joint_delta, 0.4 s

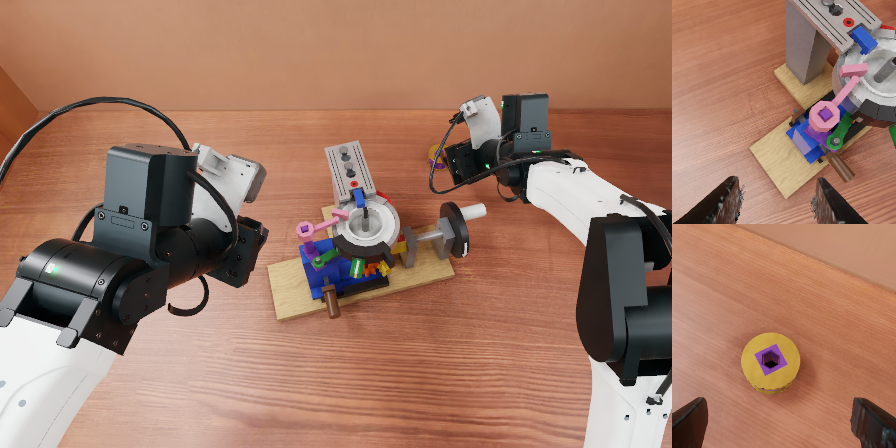R joints 6 130 93 -7 -15 -16, 586 -153 89, 67 32 -66, 46 -89 3, 70. L joints -14 70 71 -51 5 7, 313 160 276, 61 -23 -76, -38 -93 -1, 36. Camera 54 8 754, 49 8 -87, 5 -100 -6

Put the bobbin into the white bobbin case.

R500513498498489499500 L500500500500500500501
